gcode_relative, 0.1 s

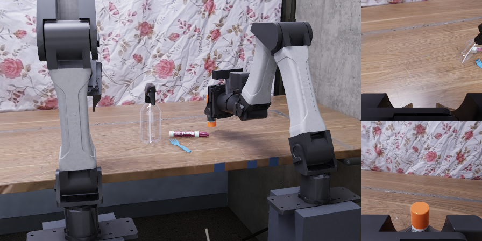R 523 -209 71, 99 15 -8, 15 -99 1, 24. L 351 200 156, 71 -14 -69, -19 -98 0, 46. Camera -797 310 430, 92 -29 -26, -30 -95 0

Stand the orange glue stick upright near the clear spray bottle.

T1 G91 G1 X-15.7 Y20.8 Z1.4 A-0.3 B-0.3 C3.4 S0.0
T2 G91 G1 X0.0 Y0.0 Z0.0 A0.0 B0.0 C0.0 S45.1
